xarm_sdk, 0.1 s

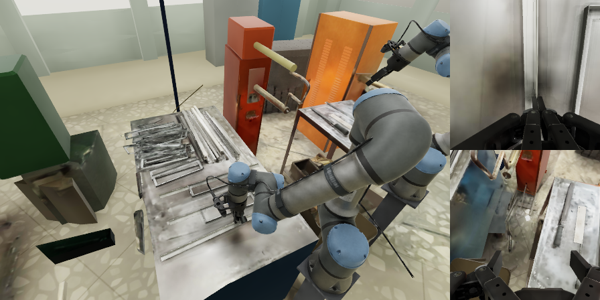R 376 -382 425, 49 2 -87, 1 -100 -1, 87. L 361 479 30, 0 0 -100, 98 -18 0, 2. Camera -47 847 894, 61 -46 -65, -60 -80 0
right.set_servo_cartesian([376.4, -382.0, 424.7, -179.1, -29.1, 0.3])
right.set_gripper_position(847)
left.set_servo_cartesian([361.4, 479.3, 29.5, -179.9, 0.1, 79.9])
left.set_gripper_position(16)

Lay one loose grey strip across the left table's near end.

left.set_servo_cartesian([361.3, 479.1, 24.7, -179.8, 0.2, 79.9])
left.set_gripper_position(1)
